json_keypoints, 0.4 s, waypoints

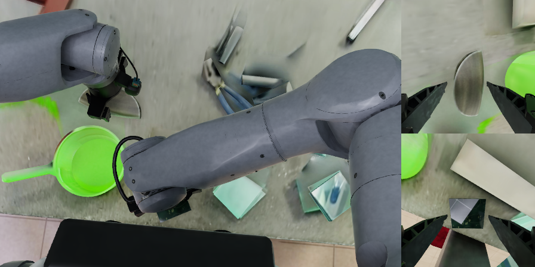R 125 51 20, -10 -5 -99, 45 -89 0, 78. L 328 196 24, -4 1 -100, -99 17 4, 78. Camera 93 -16 903, 19 2 -98, 9 -100 0
{"right": {"points": [136.9, 56.8, 139.7, 103.0, 94.8, 20.4, 147.5, 7.1, 20.4]}, "left": {"points": [333.0, 194.8, 144.2, 279.4, 204.0, 26.5, 376.3, 187.7, 22.2]}}

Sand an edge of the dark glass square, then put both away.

{"right": {"points": [135.9, 56.9, 132.9, 101.8, 95.0, 13.8, 146.6, 7.5, 13.5]}, "left": {"points": [332.5, 194.0, 133.6, 278.5, 202.8, 16.0, 375.4, 186.5, 11.4]}}
